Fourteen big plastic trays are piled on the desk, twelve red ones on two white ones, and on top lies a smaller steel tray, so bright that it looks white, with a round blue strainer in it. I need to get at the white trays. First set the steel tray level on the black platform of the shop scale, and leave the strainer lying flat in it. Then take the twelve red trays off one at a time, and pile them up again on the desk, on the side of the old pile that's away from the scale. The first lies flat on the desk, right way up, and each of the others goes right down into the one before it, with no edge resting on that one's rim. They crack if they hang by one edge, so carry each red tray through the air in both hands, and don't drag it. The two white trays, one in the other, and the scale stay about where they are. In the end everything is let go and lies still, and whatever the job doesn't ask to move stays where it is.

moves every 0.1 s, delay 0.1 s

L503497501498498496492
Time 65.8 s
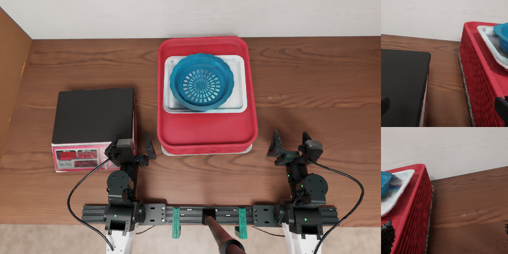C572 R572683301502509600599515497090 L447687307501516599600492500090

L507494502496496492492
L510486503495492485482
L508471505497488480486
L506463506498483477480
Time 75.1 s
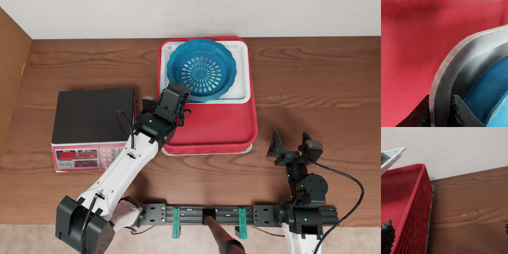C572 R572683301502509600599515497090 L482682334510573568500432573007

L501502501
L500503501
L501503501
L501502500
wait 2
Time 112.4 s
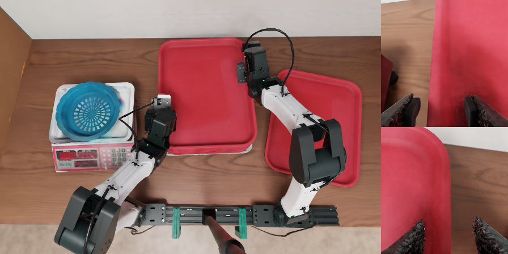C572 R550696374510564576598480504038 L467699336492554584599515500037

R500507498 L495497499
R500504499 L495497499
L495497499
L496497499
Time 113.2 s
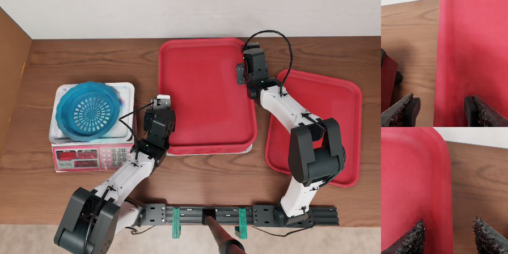C572 R550697373511564576598480503038 L466699336490554584598517501037

L501498500
L501498501
L501498501
L501498501
L501498501
L501498501
L501498501
L501498501
L501498501
L501498501
L501498501
L502498501
R497501500500500500482 L502498501500500499482
R495501500500500500482 L503498501500500499482
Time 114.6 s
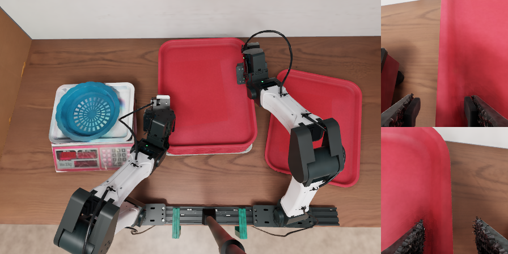C572 R549698373511564576598480503033 L466699336489554584598518501033

R496500500500500500472 L503497502501500499471
R499498500500501500480 L503497502501500499480
R501498500500500499484 L502497502501500500485
R501498501500500499485 L502497502501500500485
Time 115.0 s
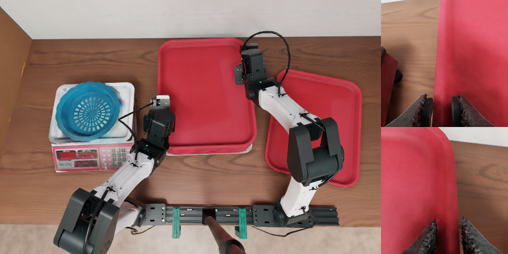C572 R548698373511564576598481502017 L466699335490554583599516501016

R501498500500500498485 L502497502501500500485
R499479506505500499490 L503480507505500499490
R499460512510501501490 L504464512510499497490
R500450507506500500490 L504451508506499499490
R502441502502500499490 L503440504503500500490
R508440501503500498490 L508442504504501500490
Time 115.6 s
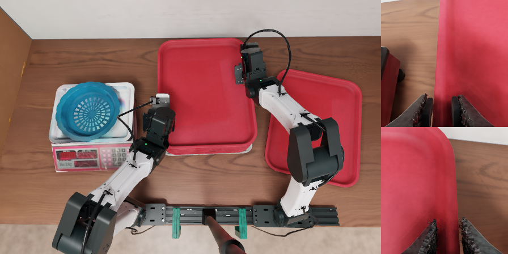C572 R548697373510567573598482503017 L466695335489557581598517501015

R515441500506501498490 L513451505506501499490
R530449497508502498490 L527464505507502499490
R540454494509502498490 L536471503508502498490
R545459491509503497490 L542477502507503498490
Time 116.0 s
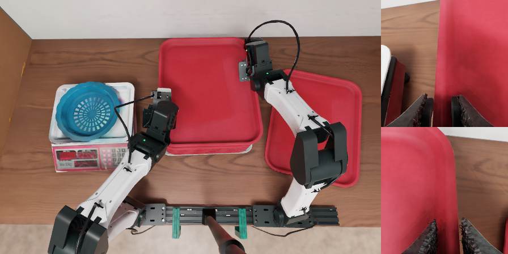C572 R552691371510570570598483503017 L469686334490558581598518499015

R547467488508503497490 L545484502505503498490
R547472488507503497490 L545487501504503498490
R547472488507503497490 L545488500504502498490
R547470488507502497490 L544487500505502498490
